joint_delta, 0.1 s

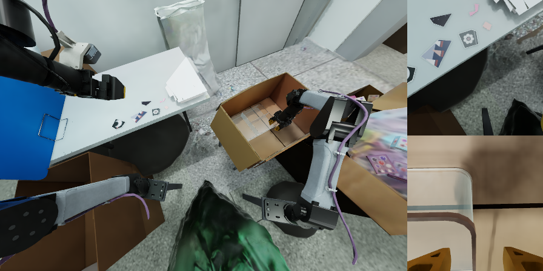R joints -8 158 121 -62 -7 45, 457 -347 -115, -14 15 -98, -80 -60 3, 33. L joints 14 77 97 -83 5 12, 273 362 308, 47 3 -88, 1 -100 -2, 93. Camera 57 11 559, 38 11 -92, 14 -99 -6

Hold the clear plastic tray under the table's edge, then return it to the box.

R498510487543500498493
